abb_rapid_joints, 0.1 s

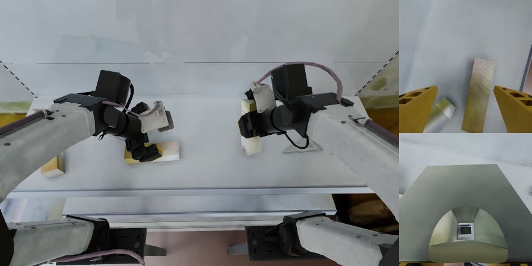R joints 8 73 46 -36 -10 -6, 292 -163 108, 43 24 -87, 31 -94 -10, 44. L joints -12 80 46 -35 23 60, 276 116 84, 25 -44 -86, -95 -27 -14, 93. Camera -28 -2 620, 50 -2 -87, -2 -100 1
T_ROB_R: MoveAbsJ [7.9,73.2,46.2,-35.5,-9.7,-6.0], vmax, fine, tool0;
T_ROB_R: g_MoveTo 43.9;
T_ROB_L: MoveAbsJ [-11.7,80.0,46.2,-35.2,22.6,60.4], vmax, fine, tool0;
T_ROB_L: g_MoveTo 93.5;

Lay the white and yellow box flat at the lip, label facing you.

T_ROB_R: MoveAbsJ [11.5,80.3,54.2,-46.2,-4.9,0.8], vmax, fine, tool0;
T_ROB_R: g_MoveTo 39.7;
T_ROB_L: MoveAbsJ [-8.1,80.4,50.5,-38.0,15.0,50.1], vmax, fine, tool0;
T_ROB_L: g_MoveTo 93.9;
